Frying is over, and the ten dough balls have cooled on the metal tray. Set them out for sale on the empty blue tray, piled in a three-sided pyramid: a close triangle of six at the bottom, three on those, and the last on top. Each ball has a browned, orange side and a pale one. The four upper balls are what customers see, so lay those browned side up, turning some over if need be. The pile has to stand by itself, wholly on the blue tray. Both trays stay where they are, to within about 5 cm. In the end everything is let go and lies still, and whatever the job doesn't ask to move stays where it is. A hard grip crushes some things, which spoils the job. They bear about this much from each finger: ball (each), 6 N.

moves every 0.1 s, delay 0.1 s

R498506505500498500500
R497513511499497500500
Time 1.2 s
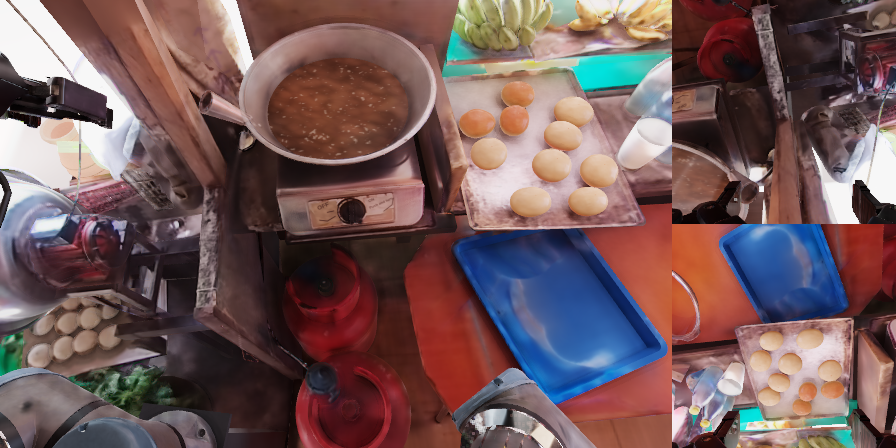C562 R598583315508586550401503510088 L415590335504589546400500508087

R492529524499492500500
R489543536498488501500
R485556547497482501500
R482565555496477501500
R480571559495473500500
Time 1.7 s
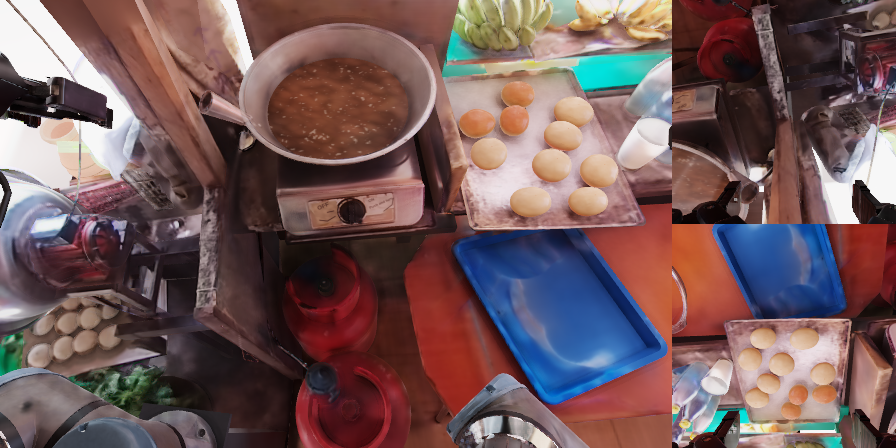C562 R596592322503587549400503501088 L415590335504589546400500508087

R478574561495471500500
R478575562495469500500
R477575561495468500500
R478574561495467499500
R478574560495466499500
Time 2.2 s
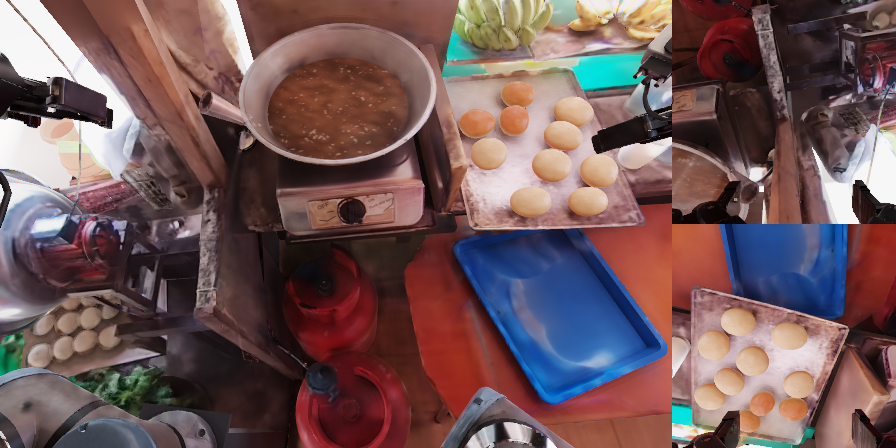C562 R590613341489589543404502470088 L415590335504589546400500508087

R478573561495466498500
R479572561495466498500
R479574561495467498500
R479575561495468498500
R479575561496470497500
